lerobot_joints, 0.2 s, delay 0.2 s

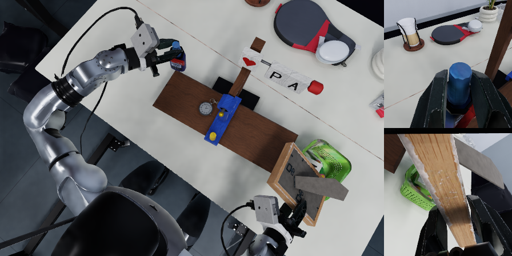R joints 25 -64 -22 -59 -7 54 16, 259 -267 168, 91 -16 -38, 28 -45 85, 27. L joints -46 83 -24 -4 -79 25 -12, 387 187 234, 84 -47 -25, -50 -87 -4, 21. Camera 137 -44 833, 18 13 -98, 59 -81 0
{"right_j1.pos": 24.9, "right_j2.pos": -64.0, "right_j3.pos": -22.2, "right_j4.pos": -58.7, "right_j5.pos": -7.3, "right_j6.pos": 54.4, "right_j7.pos": 15.7, "right_grip.pos": 32, "left_j1.pos": -45.9, "left_j2.pos": 82.9, "left_j3.pos": -23.9, "left_j4.pos": -4.0, "left_j5.pos": -79.1, "left_j6.pos": 25.4, "left_j7.pos": -11.7, "left_grip.pos": 26}

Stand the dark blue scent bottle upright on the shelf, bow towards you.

{"right_j1.pos": 24.0, "right_j2.pos": -62.0, "right_j3.pos": -28.3, "right_j4.pos": -56.8, "right_j5.pos": -3.0, "right_j6.pos": 49.4, "right_j7.pos": 21.6, "right_grip.pos": 0, "left_j1.pos": -45.1, "left_j2.pos": 84.2, "left_j3.pos": -23.1, "left_j4.pos": -5.6, "left_j5.pos": -80.2, "left_j6.pos": 25.2, "left_j7.pos": -12.8, "left_grip.pos": 0}
